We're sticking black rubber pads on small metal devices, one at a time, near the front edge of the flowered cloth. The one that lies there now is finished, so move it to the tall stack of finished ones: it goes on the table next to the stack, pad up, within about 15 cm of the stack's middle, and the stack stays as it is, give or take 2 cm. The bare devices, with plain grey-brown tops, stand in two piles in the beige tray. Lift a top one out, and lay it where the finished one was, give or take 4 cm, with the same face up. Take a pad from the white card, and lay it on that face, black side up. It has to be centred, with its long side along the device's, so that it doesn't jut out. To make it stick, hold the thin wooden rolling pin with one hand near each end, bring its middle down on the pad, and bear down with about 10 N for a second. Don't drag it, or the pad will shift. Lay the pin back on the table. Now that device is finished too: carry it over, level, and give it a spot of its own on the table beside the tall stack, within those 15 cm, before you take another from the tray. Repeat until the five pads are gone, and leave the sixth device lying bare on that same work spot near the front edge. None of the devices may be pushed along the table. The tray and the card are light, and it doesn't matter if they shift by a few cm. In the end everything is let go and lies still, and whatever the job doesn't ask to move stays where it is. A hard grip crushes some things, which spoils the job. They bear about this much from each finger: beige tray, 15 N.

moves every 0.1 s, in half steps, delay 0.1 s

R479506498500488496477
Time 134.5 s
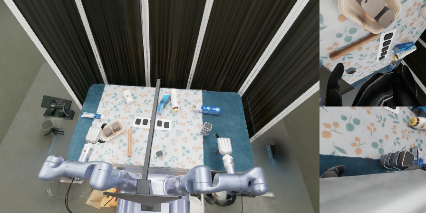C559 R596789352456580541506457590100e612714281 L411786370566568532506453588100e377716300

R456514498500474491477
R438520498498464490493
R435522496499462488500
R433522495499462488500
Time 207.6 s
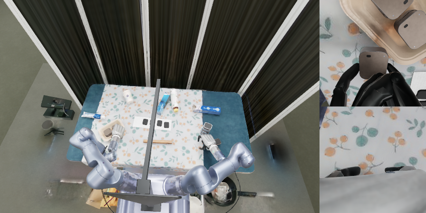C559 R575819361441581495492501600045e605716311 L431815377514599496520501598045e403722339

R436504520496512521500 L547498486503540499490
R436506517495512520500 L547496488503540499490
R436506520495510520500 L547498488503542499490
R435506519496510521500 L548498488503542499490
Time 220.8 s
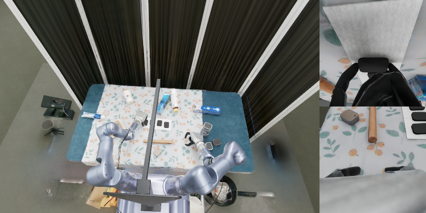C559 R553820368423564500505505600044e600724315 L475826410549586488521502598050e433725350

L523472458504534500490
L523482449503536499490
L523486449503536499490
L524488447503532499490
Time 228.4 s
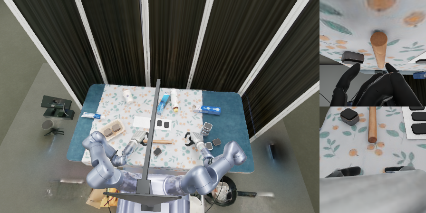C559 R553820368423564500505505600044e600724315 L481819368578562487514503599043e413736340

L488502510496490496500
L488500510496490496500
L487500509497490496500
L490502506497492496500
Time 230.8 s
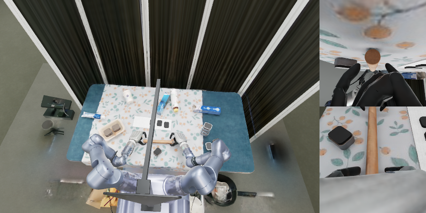C559 R525825369423564500504506600044e587738323 L477825372582557493504506600043e412740337

R489504504 L502510496
R496506503 L502510496
R499512502 L503512499
R500514500 L501516498
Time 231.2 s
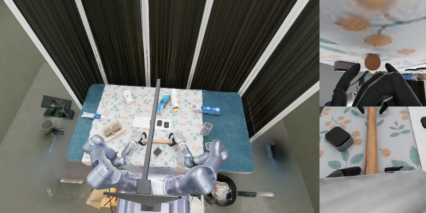C559 R523827370423564500505505600044e586740323 L477827372582557493504506600043e413741336

R499516497 L502516496
R500510500 L502510496
R499504497500500500493 L504502497500502500493
R499500497500500500493 L504502497500502500493
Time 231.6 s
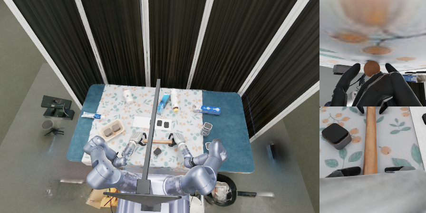C559 R523829370423564500505505600042e585741322 L477829372582557493504505600042e414742336

R500500500500500500485 L502502496500500500485
R500500500500500500485 L502500496500500500485
R500500500500500500485 L501500498500500500485
R500500500500500500488 L501500498500500500488
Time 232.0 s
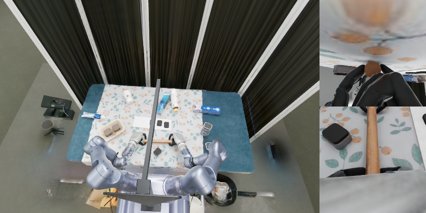C559 R523829370423564500505505600025e585741322 L478830371582557493504505600024e414743335

R500500500500500500493 L501500498500500500493
R500500500500500500493 L501500498500500500493
R500500500500500500493 L501500498500500500493
hold
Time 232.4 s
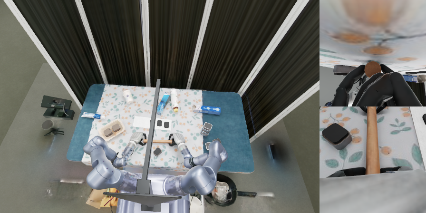C559 R523829370423564500505505600025e585741322 L478830371582557493504505600024e414742336

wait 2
R500488500500500500480 L500488500500500500481
R500478500 L500478500
R502460501 L502460501
R501450498 L503450499
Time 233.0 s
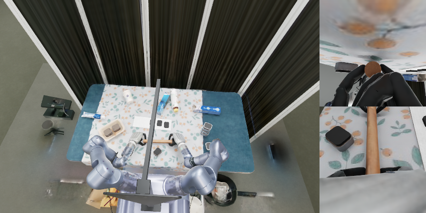C559 R523826369423564500505506600025e586740323 L477827370581558493504506600024e413741336

R501454476 L500454478
R501462453 L500462455
R500480437 L500480437
R499492439 L500492442
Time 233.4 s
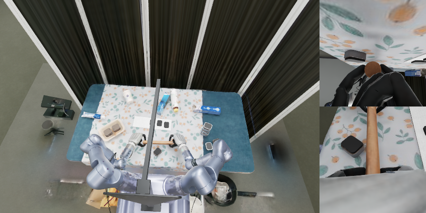C559 R523818362423564500505505600025e589737322 L478819364581558493504505600024e410739336

R499500457 L500500460
R500502469 L500502469
R500504469 L499504470
R500506469 L499506470
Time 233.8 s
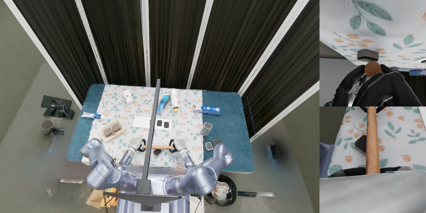C559 R523818353423564500505505600025e591740317 L478819355581558493504505600024e410744332

R499508484 L500508487
R500512496 L501512498
R500510500 L501510503
R500506500 L499506502
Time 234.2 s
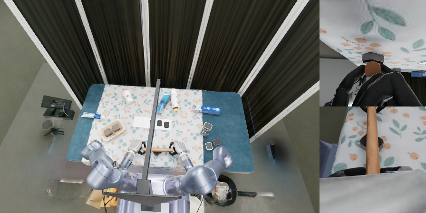C559 R523820350423564500505505600025e591743315 L478821352581558493504505600024e411746330

R500504500 L499504502
R500506500 L499506502
R498506499 L499506502
R498506499 L499506502
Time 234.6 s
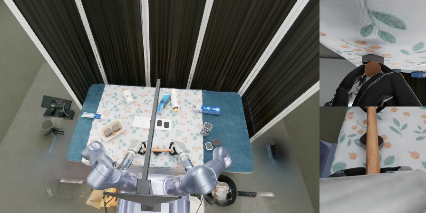C559 R523821350423564500505505600025e590743315 L478822352582558493504505600024e411747330

R500506500 L499506502
R500506500 L500506500
R498506495 L499506497
R498508490 L499508493
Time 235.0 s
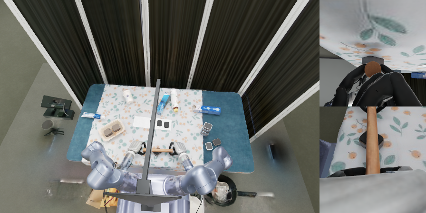C559 R523823350423564500505505600025e590744315 L478823352582558493504505600024e411748329

R500508491 L499508493
R500506491 L499506493
R500506491 L499506493
R500506491 L499506493
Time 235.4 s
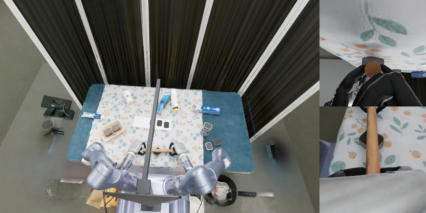C559 R523823350423564501505504600025e590745314 L478823351582557494504504600024e411748329

R499506493 L500506496
R499508493 L500506496
R499506493 L500506496
R499506493 L500506496
R499506493 L500506496
R499506493 L500506496
R499506493 L500506496
R499506493 L500506496
R499506493 L500504496
R499506493 L500504496
R499506493 L500506496
R499506493 L500506496
R499506493 L500504496
R499506493 L500504496
R499506493 L500504496
R499506493 L500504496
R499506493 L500504496
R499506493 L500504496
R500502500 L501500503
R501498507 L500494509
R501488507 L500486509
R500478504 L501478507
R500476522 L501476525
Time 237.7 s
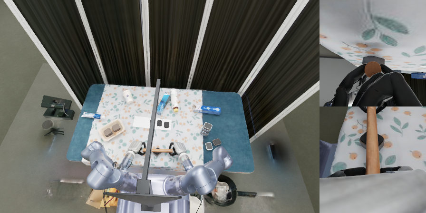C559 R523822350423564500505506600025e590743315 L478822351582557493504507600024e411747330

R500480540 L500478545
R500486558 L501484561
R500492567 L501490570
R500502567 L500500572
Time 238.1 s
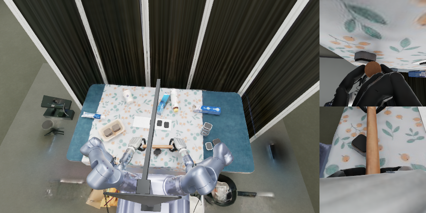C559 R523819358423564500505506600025e590739319 L477820359582557493504507600024e410742334

R500510558 L500506563
R498508539 L501506543
R499514524 L500512527
R499522515 L500520518
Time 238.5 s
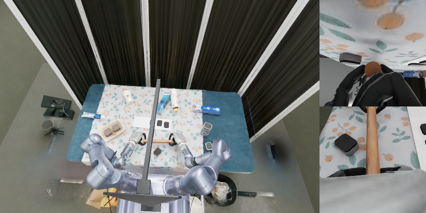C559 R523821367423564500505506600025e588737323 L477822369582557493504506600024e411738337

R498522513 L499520515
R498514508 L501512512
R500512504 L501510507
R498512504 L502510505
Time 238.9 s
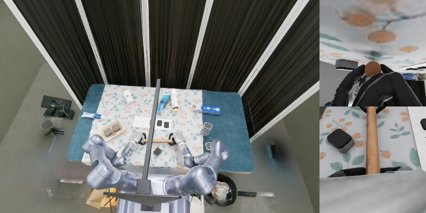C559 R523825369423564500505506600025e586739323 L477826371581558493504506600024e412740337

R499512502 L500510504
R499510502 L500508504
R499508502 L502506505
R501508503 L502506505
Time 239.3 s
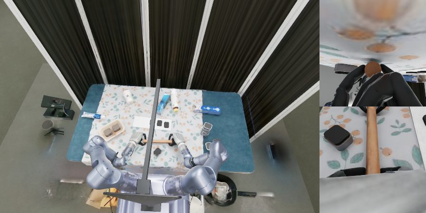C559 R522828369423564500505506600025e585741322 L477829371581558493504506600024e413742336

R499504502502500501530 L500500504501502498531
R499500502500500500530 L500498504501502498531
R499500502500500500520 L501498503502502501520
R499498502500500500506 L500498504502500501510
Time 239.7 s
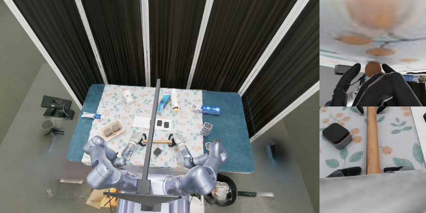C559 R523829369423564500505506600042e585742322 L477830371582557492505506600037e413742336

R498496504 L500498504502500501509
R498496504 L500498504502500501509
L500498504500500500509
L500498504501500498509
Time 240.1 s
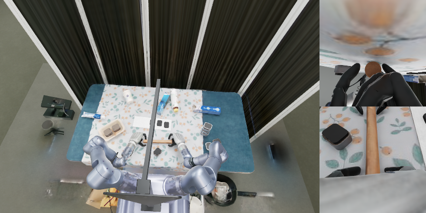C559 R522829369423564500505506600043e585742322 L477830371582557492505506600038e413742335

L500498504503500499509
L500498504502500501508
L500498504502500501508
L500498504500500500508
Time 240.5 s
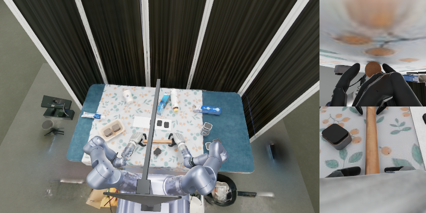C559 R522829370423564500505506600043e585742322 L477830371582557492505506600038e413742335

L500498504500500500508
L500498504502500501508
L500498504502500501508
L500498504502500501508
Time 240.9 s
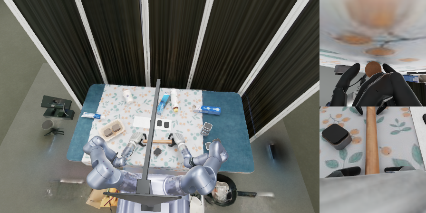C559 R522829370423564500505506600043e585742322 L477830371582557492505506600039e413742335

L500498504500500500508
L500498504500500500508
L500498504502500501508
L500498504502500501507
L500498504500500500507
L499486506500500500508
L499476506502500501507
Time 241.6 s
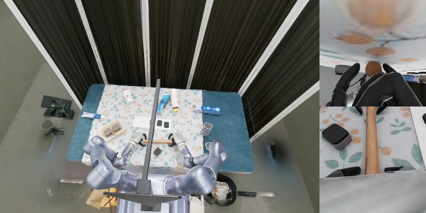C559 R522829370423564500505506600043e585742322 L477829370582557492506507600041e413742336

R500488500 L488464514503496504520
R500478500 L476458521502492505519
R495466497504494496523 L457462532503488513510
R489462490507486490523 L444470535501486516500
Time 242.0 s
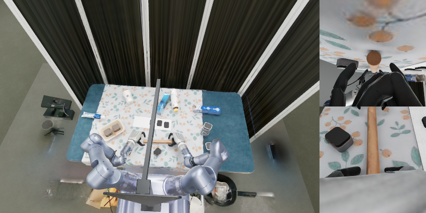C559 R522826369424565499504506600049e586740323 L474824371579561493502508600059e411737338

R479470483510478485512 L441474537501484516500
R477482479510474480505 L438478538503482517500
R473488478509472482500 L439480537500482518500
R476490481509472482500 L439480537500484518500
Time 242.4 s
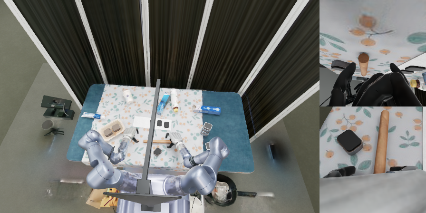C559 R518821366433574492487500599063e585735326 L461821377571570501490509599059e409731340

R477494479512472481500 L438478538502484519500
R475494478512472481500 L439480537502484519500
R472498475510472480500 L439480537501484516500
R471498477510470480500 L439480537500484518500
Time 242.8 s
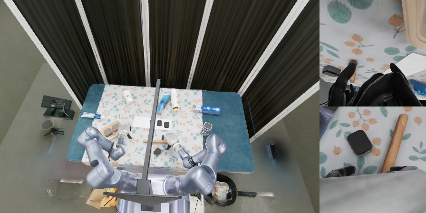C559 R513820361447584485467495594063e581733331 L448818382561579507478508597059e409725342

R471500477510472480500 L438480538502484519500
R473500478510472480500 L441480537502484519500
R472502475509472482500 L436480537500484518500
R474506476509472482500 L438480538500484518500
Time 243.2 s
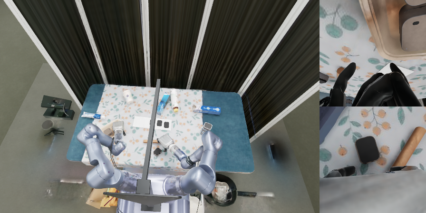C559 R507819357464592483447495584063e575731335 L435816388548587511467507594059e410720344

R474510476507474481500 L442480536501484516500
R478510478505476485500 L453484530502488514500
R482510482504482488500 L465486525503490513500
R488516487504486491500 L473488522502492510500
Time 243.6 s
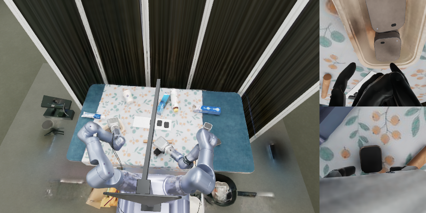C559 R503821353479596483432498573063e568729338 L424814393537592514457503590059e411717346

R490520488504490493500 L477490520501494507500e498502499
R494518490504492493500 L480492517502494505500e496502498
R493514492502492496500 L482494513503494504500
R496512496 L487494512
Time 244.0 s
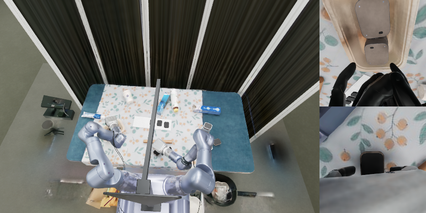C559 R501824351485598484427499568063e565731339 L419813396532594515453502588059e412718346

R497512496 L496496509
R499514497 L496498507
R501516498 L497500505
R499516497 L499500506
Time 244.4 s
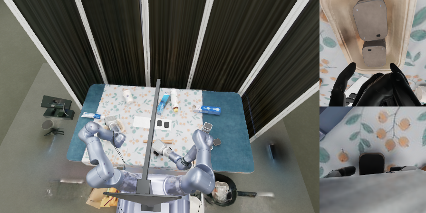C559 R500826351485598485426499567063e564732338 L418814396531594515452502588059e412718346

R499510497 L499498506
R499504497501500498495 L499496506
R499502497501500498495 L498494508
R499500497500500500491 L499494506
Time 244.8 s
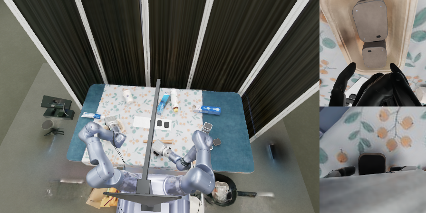C559 R500828351486598485425500567063e564734338 L418815396531594515452502588059e412718346

R500500500499500502491 L499494506
R500500500499500502491 L499494506
R502502501500500500491 L500496504
R500500500500500500491 L499496502
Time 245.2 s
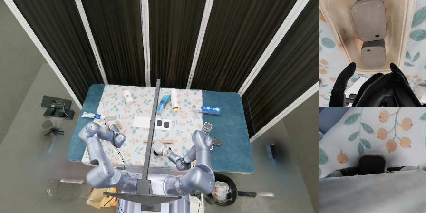C559 R500828351486598485425500567050e564734338 L418814397531594516452501588059e412718346

R500500500500500500491
R501500498500500500491
R501500498500500500495
R500500500500500500495
